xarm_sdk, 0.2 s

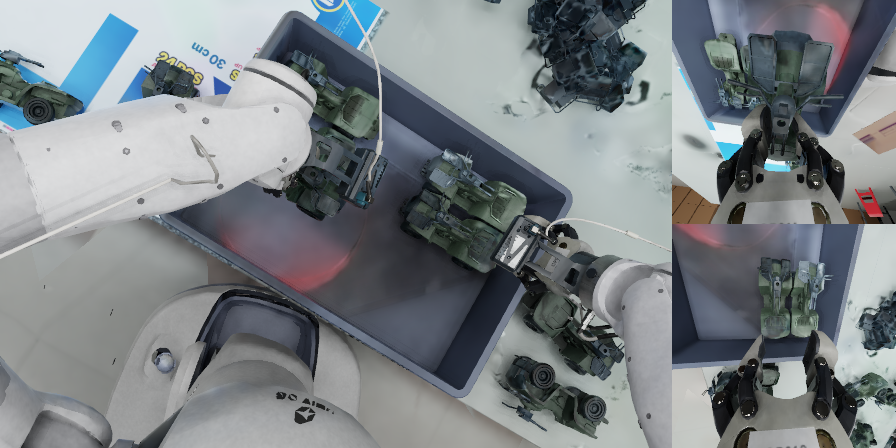R 422 -244 207, 23 39 -89, 97 -17 18, 55. L 402 109 235, 6 -17 -98, -100 6 -8, 26. Camera 273 104 956, 11 -11 -99, 34 -93 14
right.set_servo_cartesian([422.2, -243.8, 207.3, 168.7, -24.5, 84.5])
right.set_gripper_position(370)
left.set_servo_cartesian([402.4, 108.9, 234.5, -175.6, -9.5, -94.1])
left.set_gripper_position(174)

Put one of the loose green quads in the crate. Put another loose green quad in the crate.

right.set_servo_cartesian([422.1, -243.9, 207.2, 168.7, -24.5, 84.5])
right.set_gripper_position(376)
left.set_servo_cartesian([401.2, 110.9, 225.4, -176.2, -9.1, -94.5])
left.set_gripper_position(0)
